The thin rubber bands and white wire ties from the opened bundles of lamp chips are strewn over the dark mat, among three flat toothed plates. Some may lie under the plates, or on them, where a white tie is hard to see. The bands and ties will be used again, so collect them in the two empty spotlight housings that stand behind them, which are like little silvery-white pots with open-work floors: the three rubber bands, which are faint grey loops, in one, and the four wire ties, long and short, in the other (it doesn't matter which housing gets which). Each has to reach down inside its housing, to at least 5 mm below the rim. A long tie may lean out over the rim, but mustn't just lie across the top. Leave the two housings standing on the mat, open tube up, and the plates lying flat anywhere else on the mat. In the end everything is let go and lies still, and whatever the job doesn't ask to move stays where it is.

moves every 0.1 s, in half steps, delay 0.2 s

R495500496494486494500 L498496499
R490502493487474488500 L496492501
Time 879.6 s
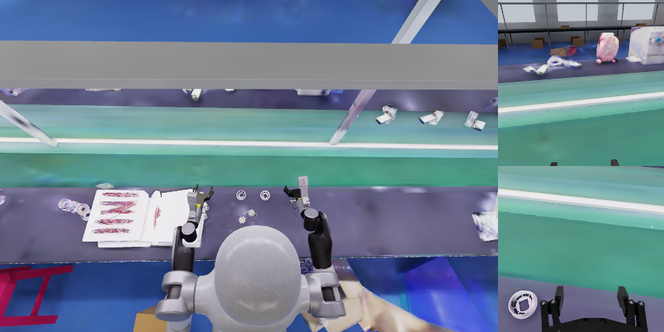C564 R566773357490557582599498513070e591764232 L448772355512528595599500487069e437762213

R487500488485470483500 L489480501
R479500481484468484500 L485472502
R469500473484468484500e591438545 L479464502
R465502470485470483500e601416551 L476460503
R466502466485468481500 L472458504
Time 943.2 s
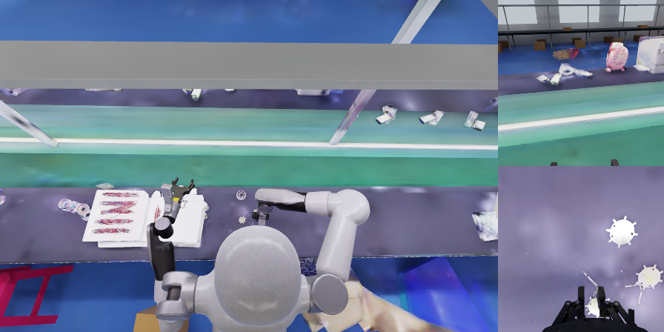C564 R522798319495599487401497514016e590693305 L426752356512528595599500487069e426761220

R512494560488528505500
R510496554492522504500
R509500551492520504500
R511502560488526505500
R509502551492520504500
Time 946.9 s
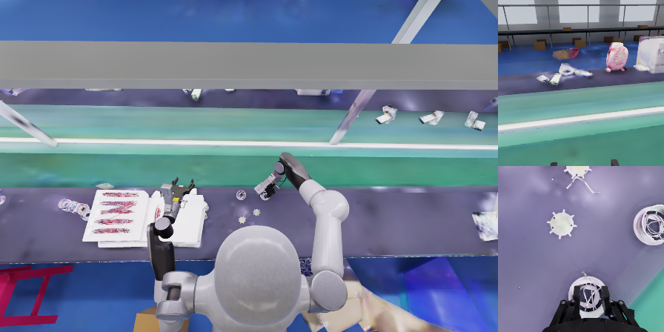C564 R529801353469591471433500574027e579705308 L426752356512528595599500487069e426761220

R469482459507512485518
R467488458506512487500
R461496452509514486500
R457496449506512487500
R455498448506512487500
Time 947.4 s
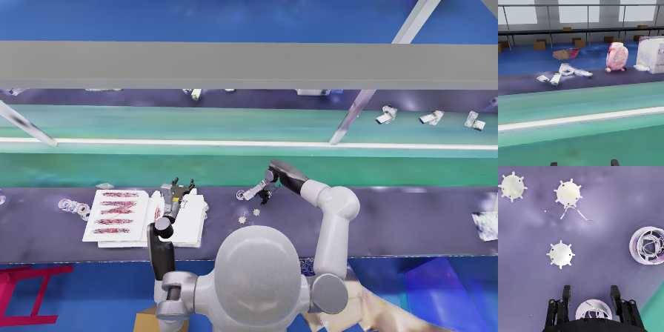C564 R521798345475595480442502582052e582694308 L426752356512528595599500487069e426761220

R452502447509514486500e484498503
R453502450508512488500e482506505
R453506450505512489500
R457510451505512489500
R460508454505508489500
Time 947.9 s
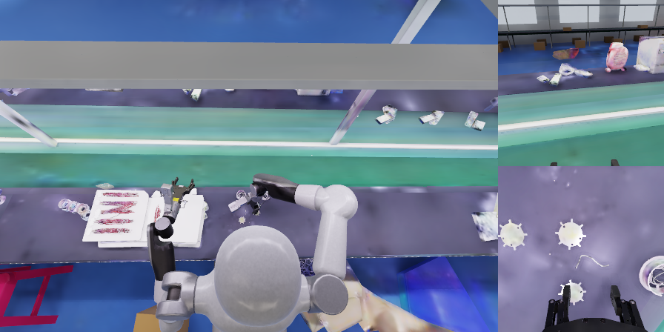C564 R510799332486599491456502590052e579691308 L426752356512528595599500487069e426761220

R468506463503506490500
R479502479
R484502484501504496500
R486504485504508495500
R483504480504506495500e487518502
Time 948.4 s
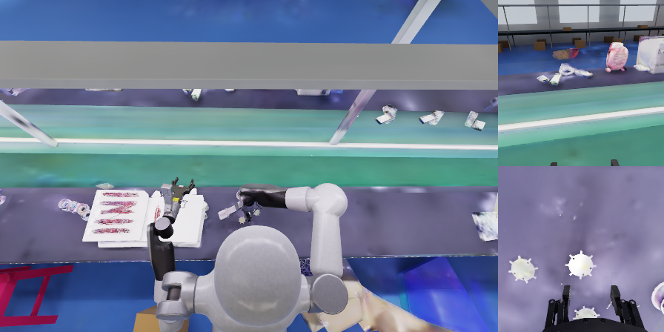C564 R503801324493600495462502593052e572693309 L426752356512528595599500487069e426761220

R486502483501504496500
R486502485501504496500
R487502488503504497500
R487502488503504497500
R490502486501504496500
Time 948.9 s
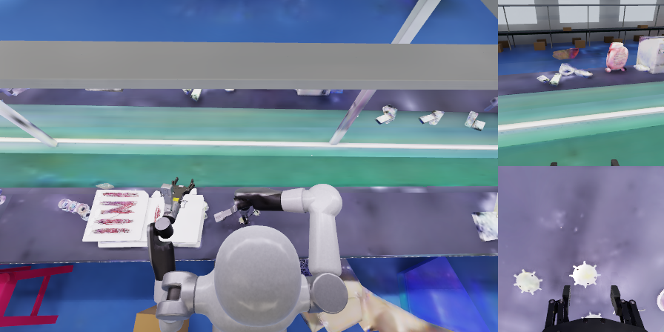C564 R500802321498600499468501595052e568696310 L426752356512528595599500487069e426761220

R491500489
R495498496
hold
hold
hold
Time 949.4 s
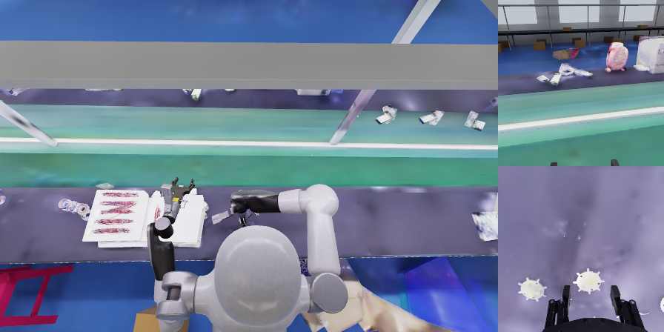C564 R498802319500600500470501596052e566698310 L426752356512528595599500487069e426761220

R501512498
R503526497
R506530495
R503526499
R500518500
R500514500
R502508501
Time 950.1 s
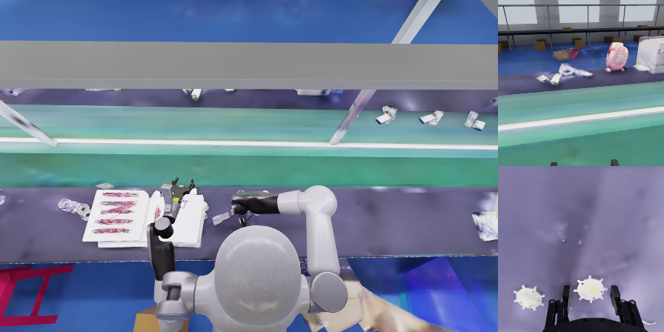C564 R498806319500600499471501596052e566700310 L426752356512528595599500487069e426761220

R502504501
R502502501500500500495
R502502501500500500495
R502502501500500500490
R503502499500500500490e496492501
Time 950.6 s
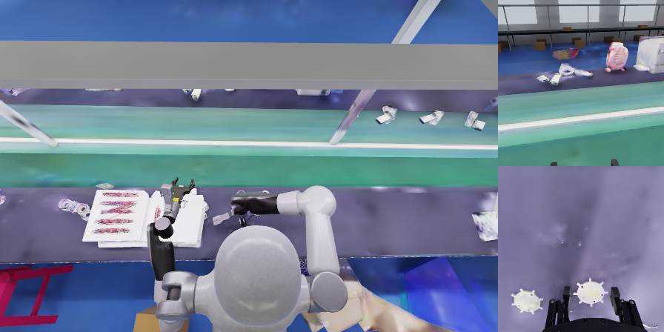C564 R498808319500600500471500596050e565701310 L426752356512528595599500487069e426761220

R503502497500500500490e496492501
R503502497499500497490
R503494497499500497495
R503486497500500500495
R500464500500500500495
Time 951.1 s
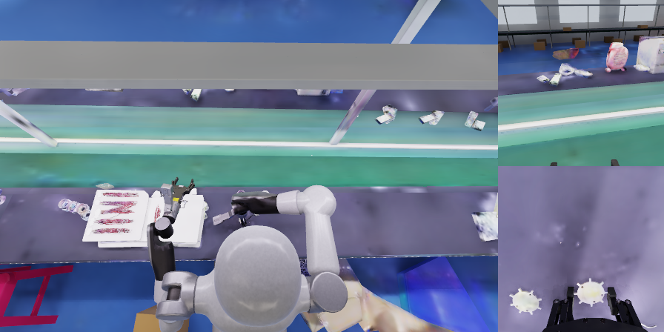C564 R498808319500600500471500596043e565700310 L426752356512528595599500487069e426761220

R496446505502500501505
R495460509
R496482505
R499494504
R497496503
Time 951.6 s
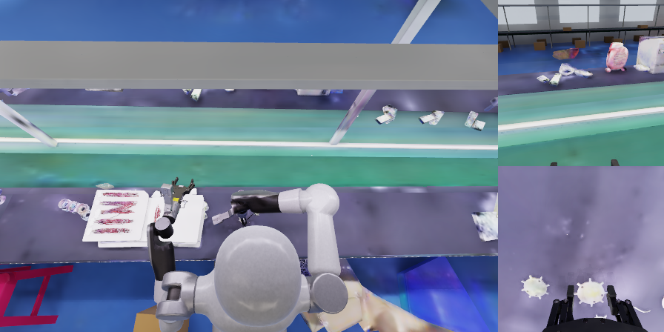C564 R499801319501600500470501595043e566696310 L426752356512528595599500487069e426761220

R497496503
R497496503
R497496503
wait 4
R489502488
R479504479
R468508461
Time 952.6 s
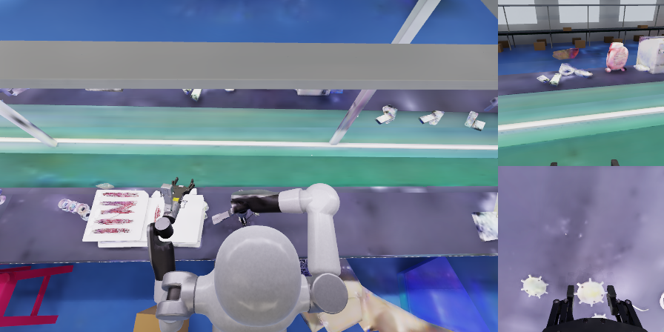C564 R499801319500600500471500596043e566695310 L426752356512528595599500487069e426761220

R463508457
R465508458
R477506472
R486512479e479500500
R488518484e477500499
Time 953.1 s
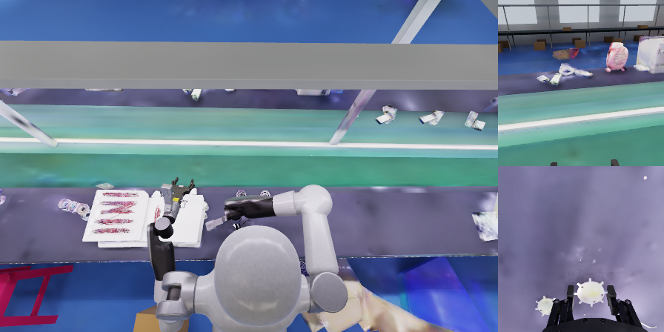C564 R491802312500600500471500596043e561699310 L426752356512528595599500487069e426761220

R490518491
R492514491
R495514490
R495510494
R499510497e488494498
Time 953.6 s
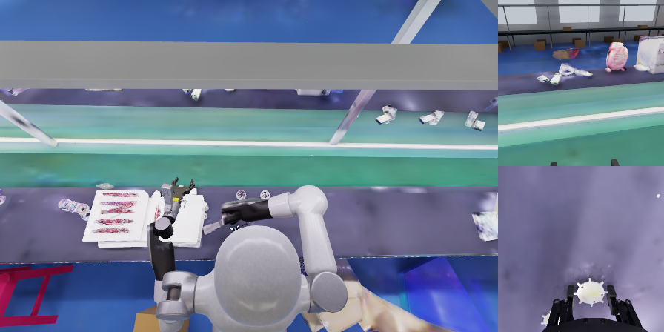C564 R488805308500600500470500595043e557701310 L426752356512528595599500487069e426761220

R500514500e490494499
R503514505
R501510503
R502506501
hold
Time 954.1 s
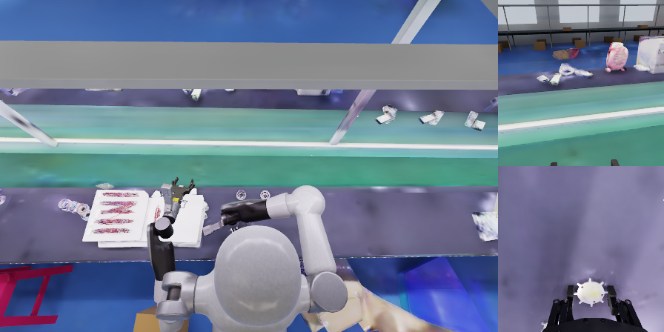C564 R487807307500600500470500596043e555701309 L426752356512528595599500487069e426761220

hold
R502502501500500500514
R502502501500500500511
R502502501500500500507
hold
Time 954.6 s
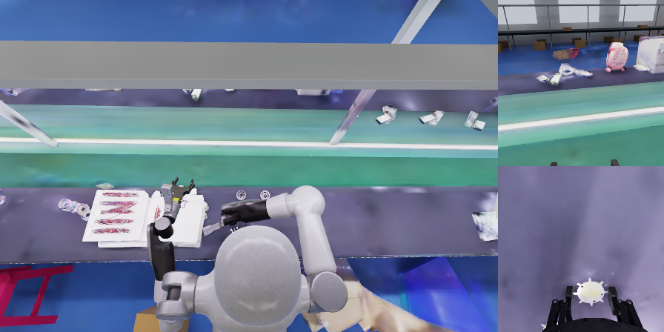C564 R487808307500600500470500596049e555701309 L426752356512528595599500487069e426761220

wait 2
R500496500
R500492500
R501482503500516500477
R503474505500534500477
R507476511499540502484
R512478514497540501500e520490502
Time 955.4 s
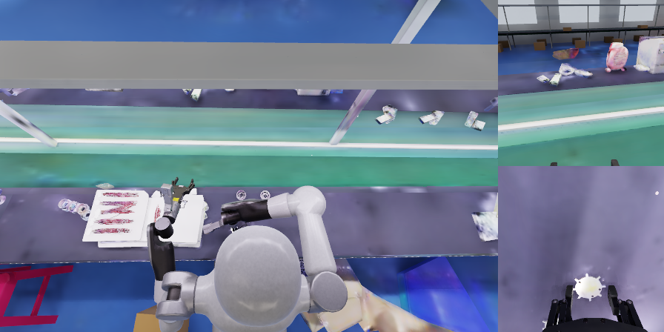C564 R488806308501600501478499598039e557702309 L426752356512528595599500487069e426761220

R522486530498538499500e518478503
R526490550503538499500
R529498549502540501500
R527500542500540500500
R529500541500540500500e512470502
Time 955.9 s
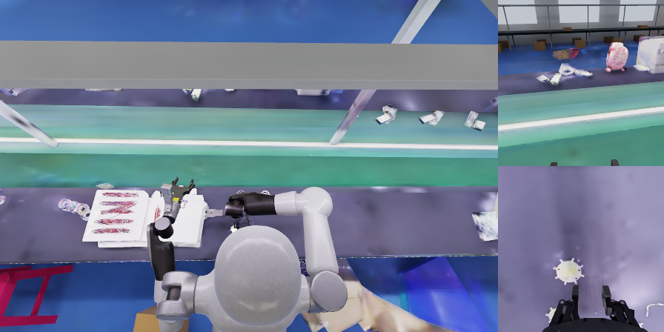C564 R493802315500600500514500599030e564703310 L426752356512528595599500487069e426761220

R526498544499540502500e503454503
R533494556505538497500
R530496551503540499500
R528498544500540500500
R527498542502536501500
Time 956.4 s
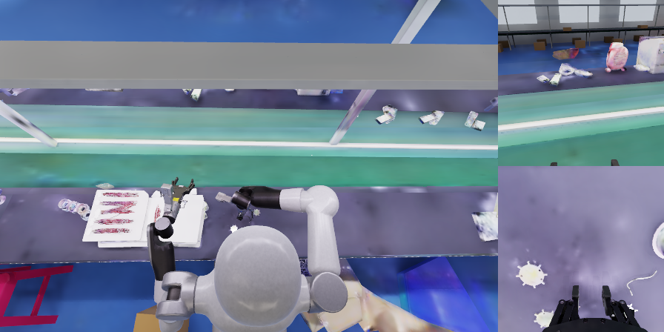C564 R500802325500600500549500587030e567699310 L426752356512528595599500487069e426761220

R518498529503522499500e502486501
R516498524501518498500e500490500
R512498523500518500500
R510498520500518500500
R510500516500516500500
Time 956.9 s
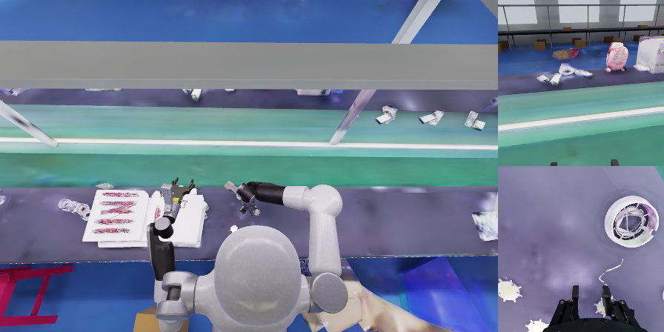C564 R505802333501600500569499573030e569697310 L426752356512528595599500487069e426761220

R508498515502512501500
R505498510500506500500
R505498510500514500500e511514499
R505498510500524500500e537574490
R503500509499528502500
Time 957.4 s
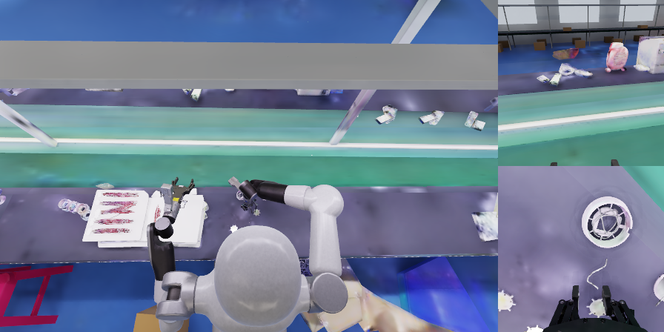C564 R507802336501600500576499565030e570697310 L426752356512528595599500487069e426761220

R496510492494518506500e532596479
R493512483492506506500e509528492
R497500497
Re499494502
Re501488504
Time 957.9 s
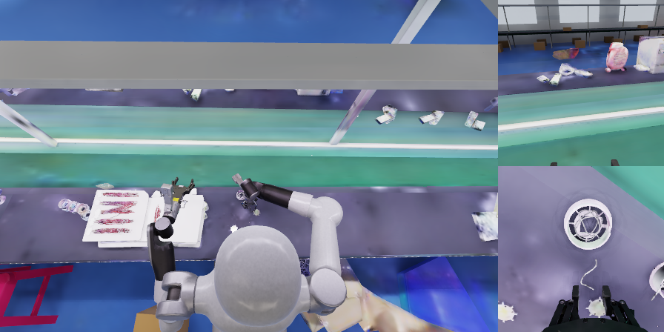C564 R508802338501600501584499554030e577716306 L426752356512528595599500487069e426761220

Re501484504
Re501484504
R499514497
R498528493
R499530491
R497524495e494490505
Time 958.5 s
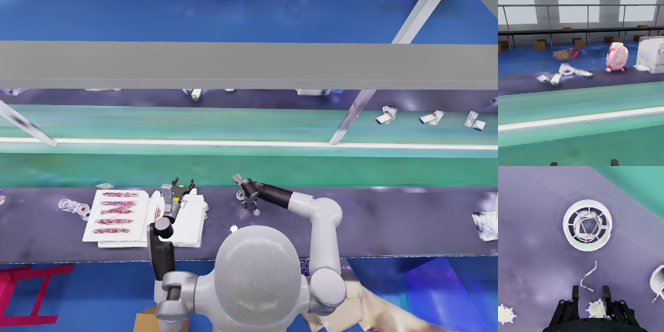C564 R508804338501600501585499553030e577718306 L426752356512528595599500487069e426761220

R499516497e494482506
R503508505
R499506502
R498504499
R496504499499500502495
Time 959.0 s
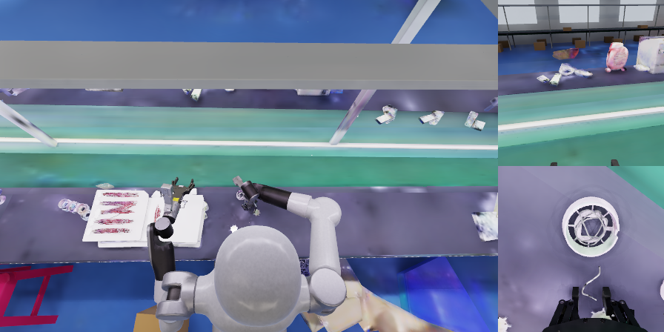C564 R508808337501600500585499553030e576717306 L426752356512528595599500487069e426761220

R498504499499500502495
R501504498500500500494e499492502
R499502496500500500494e499492504
R499502496500500500494
R499502496500498500494
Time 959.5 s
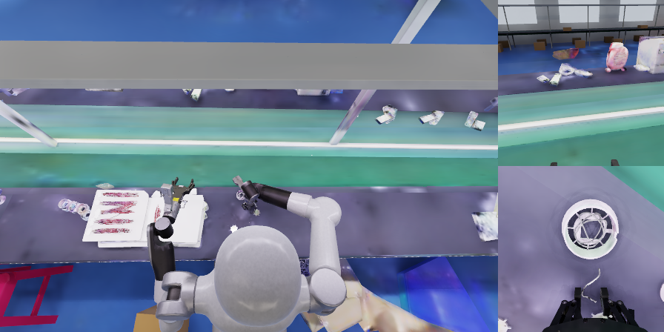C564 R508808338500600500585500553023e576717306 L426752356512528595599500487069e426761220

R499494497500500500494
R499486497500500500495
R499464502500500500507
R502446507
R501460511
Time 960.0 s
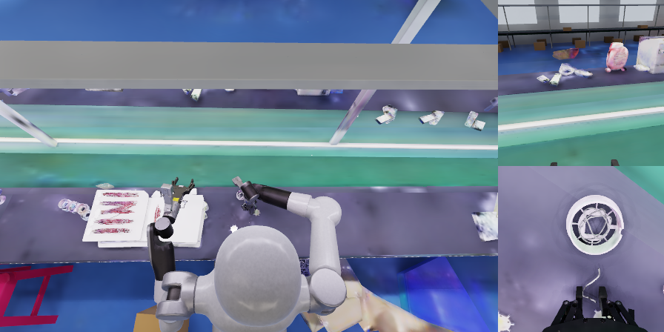C564 R508808336500600500585500553021e576716306 L426752356512528595599500487069e426761220

R494492494
R497500495e501492503
Re502478507
R503494505
R501496503
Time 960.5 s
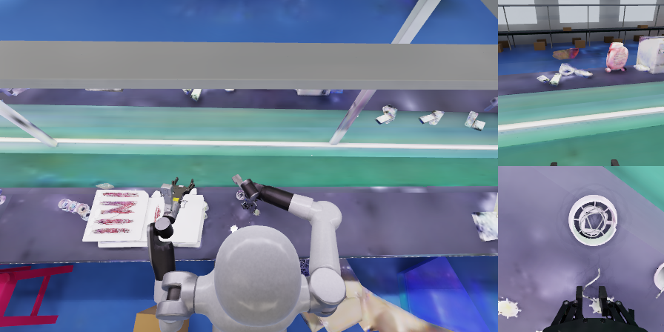C564 R508802337500600499584500554021e578722304 L426752356512528595599500487069e426761220

Re500482506
Re500476508
Re500474508
Re500476508
Re500476508
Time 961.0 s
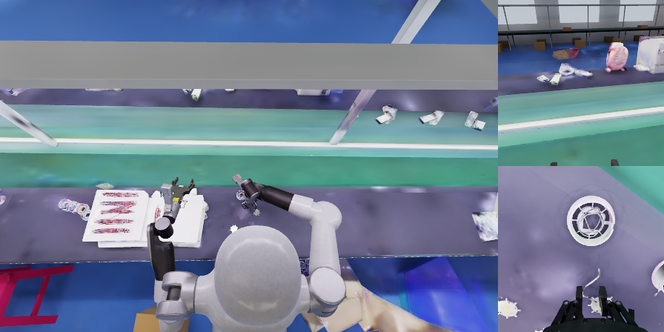C564 R508801337500600500585500553021e578722304 L426752356512528595599500487069e426761220

Re500476508
Re500476508
Re500476508
R501498503501484504500
R505498506503468509500
R512498508505464512500
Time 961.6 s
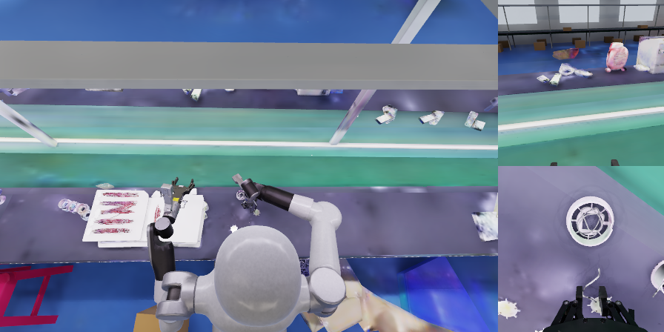C564 R508801337500600500585500553021e578722304 L426752356512528595599500487069e426761220

R517498507502464513500e537442509
R530492518503464511500e537416516
R539484529505462510500e537426509
R546484533507458511500e539432502
R551486533505456512500e535426501
